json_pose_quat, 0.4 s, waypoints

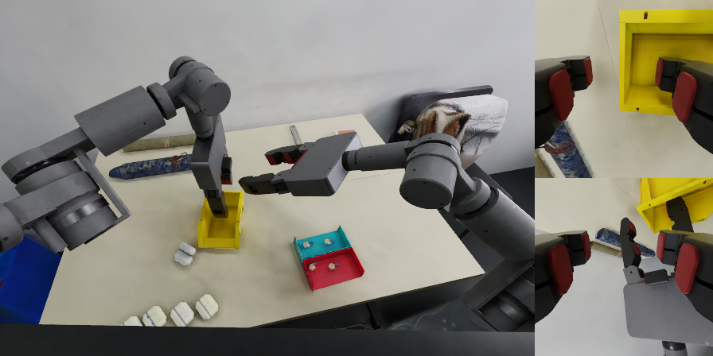R 656 39 919, 45 68 -57, -84 55 0, 106. L 660 161 793, 13 0 -99, -99 7 -13, 106. Base. Camera 138 0 1455, 67 2 -74, 2 -100 -1
{"right": {"position": [0.656, 0.039, 0.919], "rotation": [0.407, -0.423, 0.780, 0.218], "gripper": 0.106}, "left": {"position": [0.660, 0.161, 0.793], "rotation": [0.047, -0.682, 0.728, -0.046], "gripper": 0.106}, "base": [0.000, 0.000, 0.000]}

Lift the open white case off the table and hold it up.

{"right": {"position": [0.656, 0.040, 0.919]}, "left": {"position": [0.662, 0.159, 0.821], "rotation": [0.047, -0.682, 0.728, -0.047]}}
